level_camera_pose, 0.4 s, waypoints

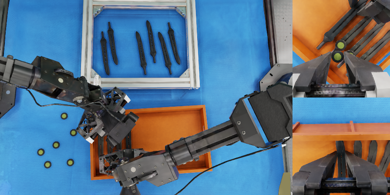R -14 771 -25, 0 99 11, -100 1 -6, 12. L -56 740 65, 31 91 -28, -65 -1 -76, 20. Camera 787, 4 98 19, 100 -4 0
R496693244500599511400501494012 L486685266531591472435499424020

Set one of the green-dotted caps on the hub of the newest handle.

R497693243501599511400501494005 L491684266534590473436501424013
